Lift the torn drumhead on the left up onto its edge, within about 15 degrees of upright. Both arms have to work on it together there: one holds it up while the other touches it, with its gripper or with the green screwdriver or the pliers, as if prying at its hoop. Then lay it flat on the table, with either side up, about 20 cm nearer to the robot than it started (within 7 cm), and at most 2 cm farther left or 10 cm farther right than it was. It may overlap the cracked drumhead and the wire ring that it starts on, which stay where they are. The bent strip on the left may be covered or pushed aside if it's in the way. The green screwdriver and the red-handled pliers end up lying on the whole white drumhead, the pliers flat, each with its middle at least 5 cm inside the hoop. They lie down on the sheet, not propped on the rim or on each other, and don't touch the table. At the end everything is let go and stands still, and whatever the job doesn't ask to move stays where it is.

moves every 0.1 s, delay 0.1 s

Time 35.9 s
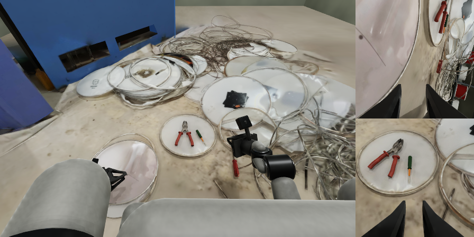C546 R555634354469558575593501537019e567610232 L445663327571549551540413529028e442602240

B488516493
B488516493
B488516493
B488516493
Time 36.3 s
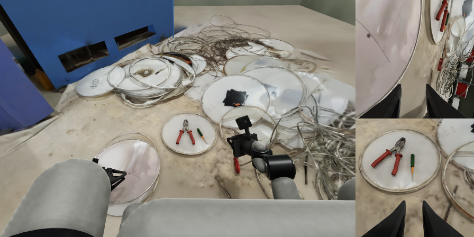C546 R555634354469558575593501537019e567610232 L445663327571549551540413529028e442602240

B488516494
B488516494
B489516493
B489516493
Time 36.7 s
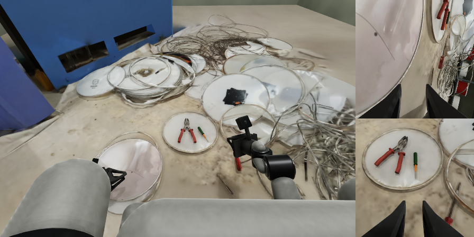C546 R555634354469558575593501537019e567610232 L445663327571549551540413529028e442602240

B488516493
B488515493
B488515493
B488516493
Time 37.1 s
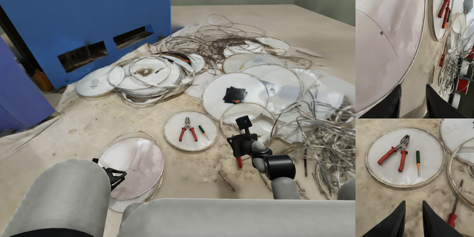C546 R555634354469558575593501537019e567610232 L445663327571549551540413529028e442602240

B488516493
B488516493
B488516493
B488516493
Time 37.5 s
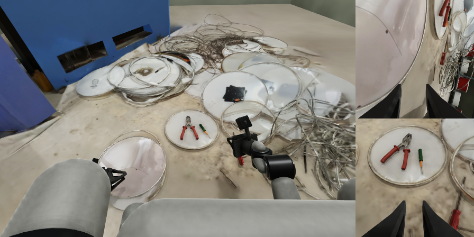C546 R555634354469558575593501537019e567610232 L445663327571549551540413529028e442602240

B488516494
B488516493
B488516493
B488516493
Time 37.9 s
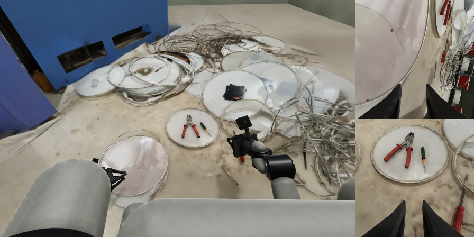C546 R555634354469558575593501537019e567610232 L445663327571549551540413529028e442602240

B488515493
B488515494
B488515494
B488516493
